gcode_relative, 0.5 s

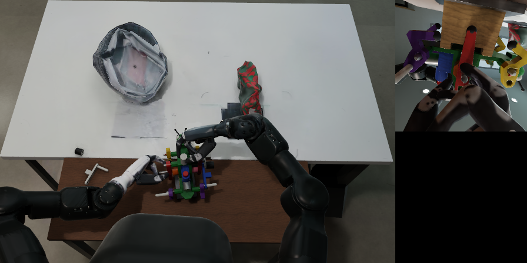R 452 16 175, -79 57 -23, 57 82 3, 19, tips -74 91 151, -80 134 160, -83 101 130, -110 121 131, -96 103 84. L 444 66 110, 17 -98 6, 97 15 -18, 26, tips 65 98 154, 69 146 160, 74 111 130, 101 133 132, 88 112 84. Camera 28 -40 1102, 49 2 -87, 5 -100 1

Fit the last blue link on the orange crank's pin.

T1 G91 G1 X-0.4 Y-0.3 Z0.0 A0.0 B0.0 C0.0 S0.0
T2 G91 G1 X-11.3 Y50.7 Z4.8 A0.3 B-1.4 C-4.4 S32.4
